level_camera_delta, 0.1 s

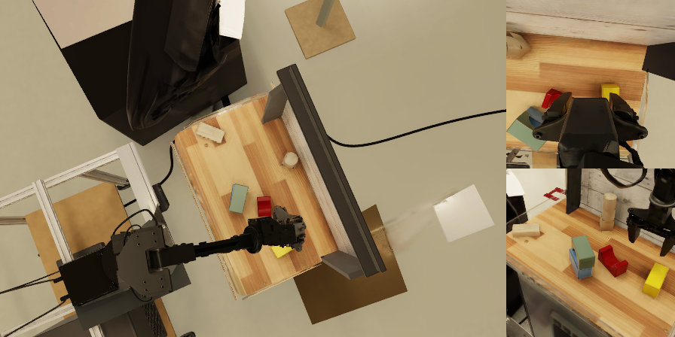R 75 1143 -25, 9 99 5, 47 0 -88, 50. Camera 1220, 0 100 9, 100 0 0

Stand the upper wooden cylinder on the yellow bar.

R499485535504500492501
